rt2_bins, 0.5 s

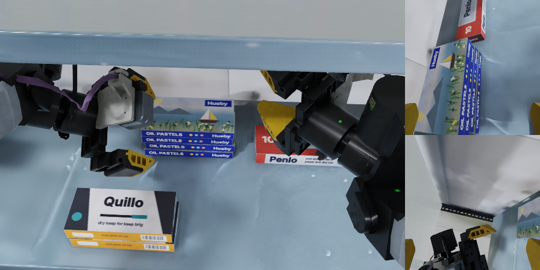R 333 -73 201, 71 70 4, 20 -15 -97, 93. L 329 94 115, 32 -78 -53, -89 -6 -44, 92. Camera -112 -11 558, 70 4 -72, 5 -100 0

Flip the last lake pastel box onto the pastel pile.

0 128 128 128 128 128 128 0 128 128 129 128 127 129 0
